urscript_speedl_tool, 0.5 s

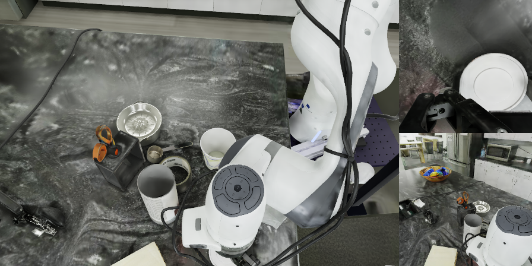R 62 715 149, 3 100 -2, 70 -4 -71, 78. Camera 722, 0 83 55, 100 0 0

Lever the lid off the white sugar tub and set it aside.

speedl(in_tool([0.001, 0.001, 0.001, 0.01, 0.00, 0.00]), a=5)
rq_move(131)
